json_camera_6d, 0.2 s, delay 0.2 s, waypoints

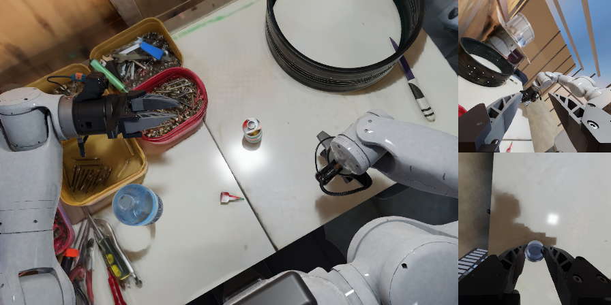R 250 31 968, 4 21 98, -63 -75 19, 31. L -104 -74 743, 100 -7 2, 5 53 -85, 49. Camera 994, 0 -22 -97
{"right": {"position": [0.250, 0.031, 0.968], "rotation": [-0.775, 0.622, -0.106, -0.630, -0.753, 0.189], "gripper": 0.031}, "left": {"position": [-0.104, -0.074, 0.743], "rotation": [-0.051, -0.846, -0.531, 0.051, 0.529, -0.847], "gripper": 0.049}}

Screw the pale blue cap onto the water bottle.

{"right": {"position": [0.180, 0.001, 0.899], "rotation": [-0.704, 0.584, -0.405, -0.623, -0.781, -0.043], "gripper": 0.000}, "left": {"position": [-0.104, -0.074, 0.743], "rotation": [-0.053, -0.845, -0.533, 0.053, 0.530, -0.846], "gripper": 0.048}}
